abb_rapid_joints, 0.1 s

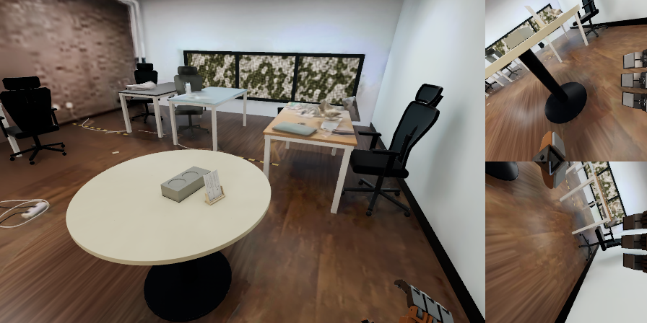R joints 109 -79 -139 -46 -97 93 149, 507 -454 -69, 58 15 -80, -13 99 9, 114, tips -129 -30 147, -227 -162 111, -204 -195 108, -176 -221 95. L joints -85 -75 -118 90 -58 -115 2, 443 397 -112, 91 30 -27, 30 -95 -3, 121, tips -132 38 143, -217 178 106, -191 209 105, -161 233 94. Torso joints 511. Base. Head 0 26. Camera 76 -3 681, 90 -1 -44, -1 -100 2
T_ROB_R: MoveAbsJ [109.0,-79.2,-138.9,-46.4,-96.6,92.7,148.7], vmax, fine, tool0;
T_ROB_R: g_MoveTo 114.0;
T_ROB_R: Set_thumb [-129.0,-30.0,147.2];
T_ROB_R: Set_index [-226.6,-162.5,111.1];
T_ROB_R: Set_middle [-204.0,-195.1,108.0];
T_ROB_R: Set_ring [-176.1,-221.0,95.2];
T_ROB_L: MoveAbsJ [-85.0,-74.9,-117.5,89.9,-58.4,-114.7,2.1], vmax, fine, tool0;
T_ROB_L: g_MoveTo 121.0;
T_ROB_L: Set_thumb [-131.5,37.5,143.3];
T_ROB_L: Set_index [-216.7,178.0,106.3];
T_ROB_L: Set_middle [-191.1,208.5,105.0];
T_ROB_L: Set_ring [-161.3,232.7,93.6];
Set_torso [511.3];
Set_base [0.0,0.0,0.0];
Set_head [0.0,26.3];

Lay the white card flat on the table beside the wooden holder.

T_ROB_R: MoveAbsJ [108.8,-78.9,-138.5,-47.7,-97.1,92.4,148.1], vmax, fine, tool0;
T_ROB_R: Set_thumb [-128.9,-29.9,147.3];
T_ROB_R: Set_index [-226.4,-162.4,111.2];
T_ROB_L: MoveAbsJ [-85.0,-74.9,-117.6,90.4,-58.5,-115.1,1.7], vmax, fine, tool0;
T_ROB_L: Set_middle [-190.5,208.0,105.5];
T_ROB_L: Set_ring [-160.5,232.0,94.4];
Set_torso [514.6];
